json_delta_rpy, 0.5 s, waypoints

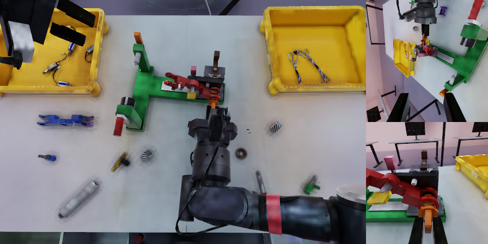R 334 -76 88, 97 -9 -23, -10 -99 -4, 9. L 410 185 297, -3 -76 -65, -12 65 -75, 43. Camera 143 3 602, 29 0 -96, 1 -100 0

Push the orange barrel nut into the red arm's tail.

{"right": {"position": {"x": 5.6, "y": -1.1, "z": -0.2}, "rotation": {"roll": 0.2, "pitch": 0.0, "yaw": 0.0}, "grip": 0.09}, "left": {"position": {"x": 0.0, "y": -0.1, "z": -0.2}, "rotation": {"roll": 0.0, "pitch": 0.0, "yaw": 0.1}}}
